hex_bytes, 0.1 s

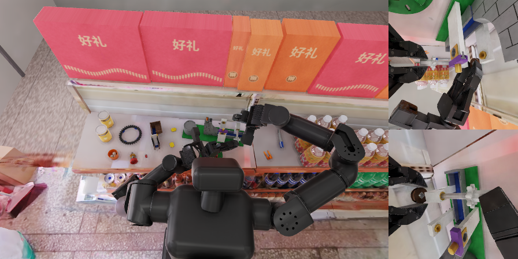R 246 984 674, -13 84 53, -96 -25 15, 36. L 214 986 526, 91 23 35, 26 -97 -4, 16. Camera 1088, 1 85 53, 100 -1 0

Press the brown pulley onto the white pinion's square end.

800800800800800800C0880A803809800800800FFF
